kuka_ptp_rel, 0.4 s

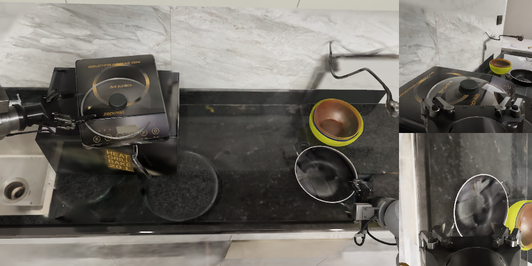R joints -30 -26 -6 100 22 6 -52, 438 -536 167, 53 3 -85, 85 -1 53, 86. L joints 139 29 -131 -65 -68 31 64, 637 253 381, 47 -81 -34, -86 -50 0, 87. Camera 3 -1 1250, 53 -6 -85, -3 -100 5

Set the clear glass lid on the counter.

R: GRIP(87.7)
L: PTP_REL {A1 1.44, A2 1.87, A3 -0.04, A4 -0.29, A5 -0.84, A6 -0.72, A7 -2.59}
L: GRIP(83.6)
